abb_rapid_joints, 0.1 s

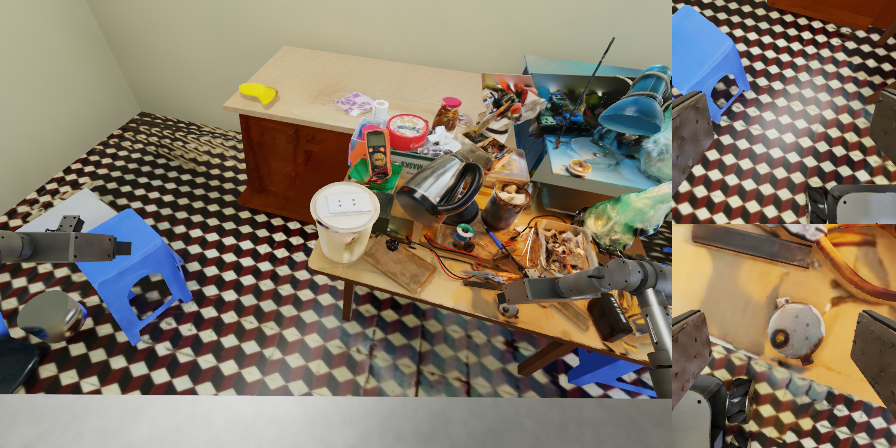R joints 86 -102 -68 -102 19 79 -13, 456 -453 81, 34 3 -94, 7 -100 -1, 70. L joints 93 112 -86 -136 6 94 -13, 441 443 295, 57 0 -82, 1 -100 0, 78. Torso joints 199. Base. Camera 85 0 800, 64 -1 -77, 0 -100 1
T_ROB_R: MoveAbsJ [86.2,-102.2,-67.5,-101.7,19.2,78.5,-13.2], vmax, fine, tool0;
T_ROB_R: g_MoveTo 70.3;
T_ROB_L: MoveAbsJ [93.2,111.5,-86.3,-136.1,6.5,94.0,-12.8], vmax, fine, tool0;
T_ROB_L: g_MoveTo 78.0;
Set_torso [199.0];
Set_base [0.0,0.0,0.0];

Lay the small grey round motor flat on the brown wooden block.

T_ROB_R: MoveAbsJ [85.8,-101.8,-67.0,-99.0,19.4,76.7,-14.0], vmax, fine, tool0;
T_ROB_R: g_MoveTo 70.6;
